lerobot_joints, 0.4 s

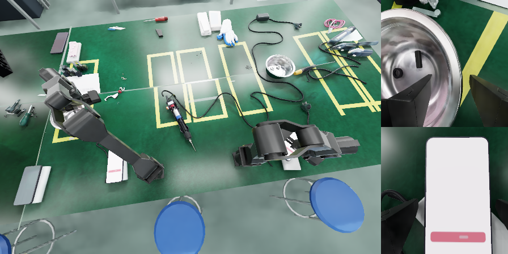R joints -95 72 33 -32 -17 -40, 28 -446 39, 26 -33 -91, -79 -61 0, 86. L joints 40 128 101 -38 -11 19, 384 562 51, 19 41 -89, 42 -86 -31, 40. Camera -39 39 659, 34 -4 -94, -15 -99 -1
{"right_j1.pos": -95.0, "right_j2.pos": 72.3, "right_j3.pos": 33.2, "right_j4.pos": -31.9, "right_j5.pos": -16.8, "right_j6.pos": -39.9, "right_grip.pos": 100, "left_j1.pos": 39.9, "left_j2.pos": 127.7, "left_j3.pos": 100.6, "left_j4.pos": -38.0, "left_j5.pos": -11.3, "left_j6.pos": 19.4, "left_grip.pos": 47}

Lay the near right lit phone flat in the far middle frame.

{"right_j1.pos": -94.9, "right_j2.pos": 72.3, "right_j3.pos": 32.9, "right_j4.pos": -31.7, "right_j5.pos": -16.8, "right_j6.pos": -39.9, "right_grip.pos": 54, "left_j1.pos": 39.6, "left_j2.pos": 126.0, "left_j3.pos": 100.2, "left_j4.pos": -39.5, "left_j5.pos": -11.3, "left_j6.pos": 19.2, "left_grip.pos": 46}
